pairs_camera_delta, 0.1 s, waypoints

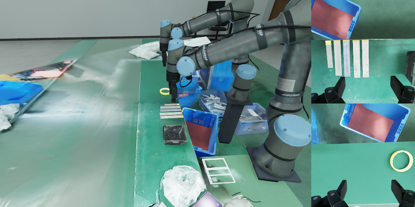R 69 -320 1302, 1 83 55, 4 55 -83, 87. L 97 -32 933, 2 83 56, 7 56 -83, 87. Camera 642, -1 -83 -56

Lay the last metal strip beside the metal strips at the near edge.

R: position x=+0 y=+0 z=+0 rotation rx=+0.5 ry=-0.6 rz=-0.2 grip=+1 | L: position x=+0 y=-7 z=-6 rotation rx=-0.4 ry=-0.1 rz=+0.2 grip=-1
